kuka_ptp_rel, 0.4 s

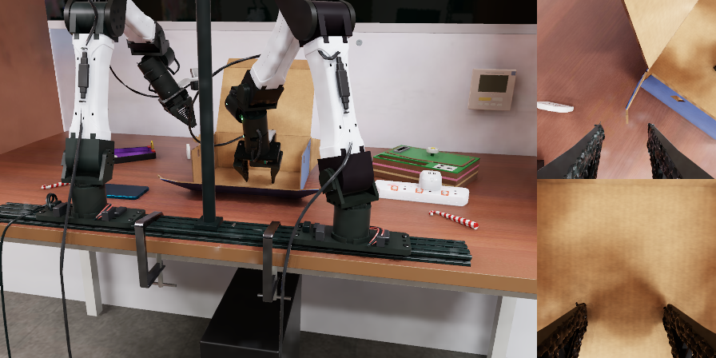R joints 43 109 61 -24 15 38, 317 -16 17, 41 2 -91, 4 -100 0, 60. L joints 3 107 84 -52 28 55, 409 197 129, 26 -46 -85, -82 -57 5, 34. Camera -749 -257 367, 93 19 -31, 20 -98 1

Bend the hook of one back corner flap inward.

R: GRIP(59.8)
L: PTP_REL {A1 -0.12, A2 -0.40, A3 -0.40, A4 0.26, A5 -0.54, A6 -0.15}
L: GRIP(34.2)
